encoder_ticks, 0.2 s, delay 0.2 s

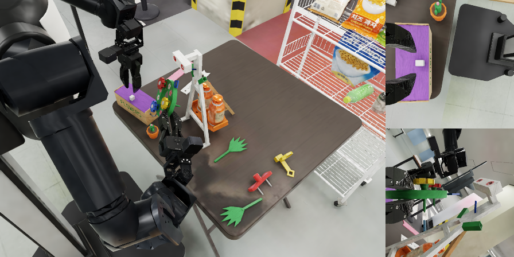R joints 2 -41 55 -79 -63 -36 45, 323 -61 65, 48 87 13, 79 -37 -48, 16. L joints -57 51 -87 -93 -30 -31 -69, 322 202 -24, -17 -3 -99, -18 98 0, 45. Camera -38 -644 820, 39 49 -78, 78 -63 0
2067,1583,2674,1151,1328,1643,2560,16,1399,2624,1053,993,1710,1690,1262,45

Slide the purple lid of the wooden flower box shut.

1969,1559,2625,1220,1478,1609,2680,0,1398,2623,1053,995,1711,1690,1263,46
